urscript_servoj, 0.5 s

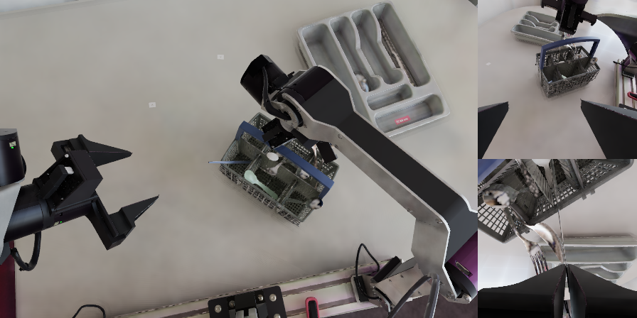R joints 29 105 94 -78 30 -73, 347 -208 201, 26 -46 -85, 96 25 16, 3. L joints -12 76 78 -62 36 44, 273 125 293, 28 -65 -70, -92 -40 1, 87. Camera 151 -11 761, 25 -5 -97, -19 -98 0
servoj([0.5140, 1.8397, 1.6450, -1.3545, 0.5285, -1.2758]) # right
rq_move(246) # right
servoj([-0.2105, 1.3302, 1.3597, -1.0894, 0.6259, 0.7649]) # left
rq_move(0) # left

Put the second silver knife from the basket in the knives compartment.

servoj([0.4415, 1.8849, 1.9077, -1.5416, 0.5112, -1.3426]) # right
rq_move(255) # right
